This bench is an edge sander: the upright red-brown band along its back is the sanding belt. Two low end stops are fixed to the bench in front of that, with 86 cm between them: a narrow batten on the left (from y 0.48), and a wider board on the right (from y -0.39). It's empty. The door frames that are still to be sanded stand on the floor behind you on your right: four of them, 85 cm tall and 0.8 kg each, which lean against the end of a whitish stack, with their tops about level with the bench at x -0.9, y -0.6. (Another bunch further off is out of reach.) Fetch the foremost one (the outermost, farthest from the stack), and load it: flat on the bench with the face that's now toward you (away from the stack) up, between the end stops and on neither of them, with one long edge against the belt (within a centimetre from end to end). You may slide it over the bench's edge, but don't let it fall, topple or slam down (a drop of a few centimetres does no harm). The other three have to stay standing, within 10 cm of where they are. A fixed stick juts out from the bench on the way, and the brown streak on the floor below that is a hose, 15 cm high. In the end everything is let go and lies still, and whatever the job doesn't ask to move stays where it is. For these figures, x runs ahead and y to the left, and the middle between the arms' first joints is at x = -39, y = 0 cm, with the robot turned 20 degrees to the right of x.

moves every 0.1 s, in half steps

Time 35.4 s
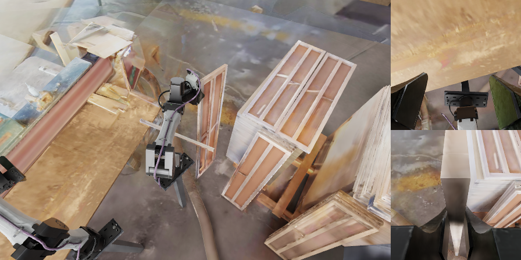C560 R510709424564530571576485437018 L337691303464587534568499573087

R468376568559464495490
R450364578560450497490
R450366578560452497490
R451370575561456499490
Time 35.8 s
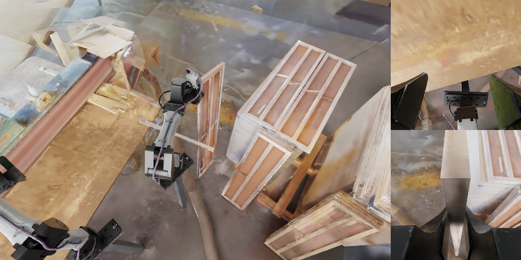C560 R508708425558530576581485443018 L337691303464587534568499573087

R458370570559464500490
R464370566559468500490
R469370563558472498490
R470370560560474497490
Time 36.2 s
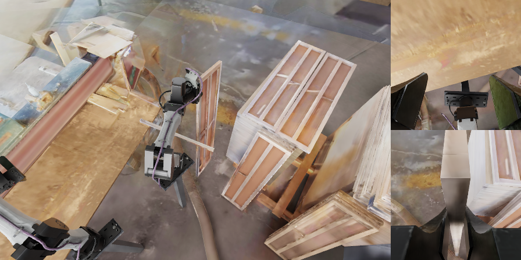C560 R507708426555530578584487447018 L337691303464587534568499573087

R452360569561458499490
R454368565558460498490
R443366566557450499490
R431366566555442500490
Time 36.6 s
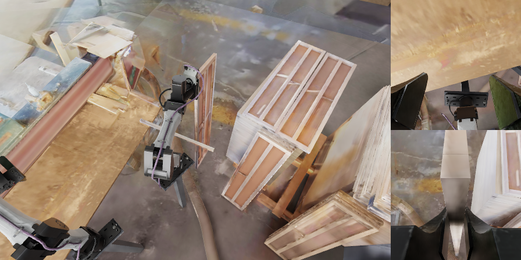C560 R504702430544526586590492456018 L337691303464587534568499573087

R441378555551450498490
R432376556551444498490
R424376556549438499490
R417370559551430498490
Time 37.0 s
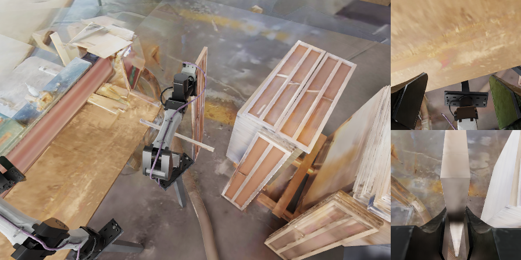C560 R499698433528523593596496472018 L337691303464587534568499573087

R427376552549440499490
R419378555549436499490
R412382559548432500490
R406380561548426500490
